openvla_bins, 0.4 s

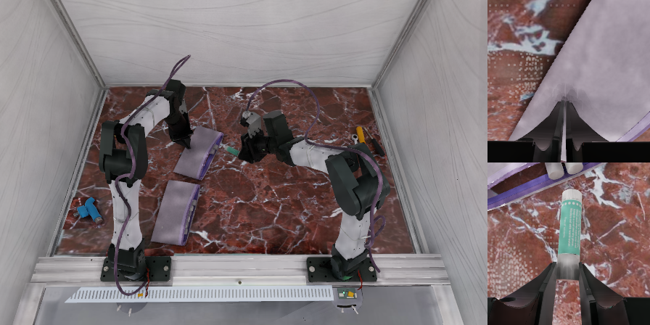R -4 -30 1027, -74 -4 67, 58 -54 60, 18. L -203 -67 1085, 14 34 93, 97 -24 -6, 0. Camera 941, 1 -50 -86

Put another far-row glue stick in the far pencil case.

119 139 137 148 121 105 10 128 128 128 128 128 128 0
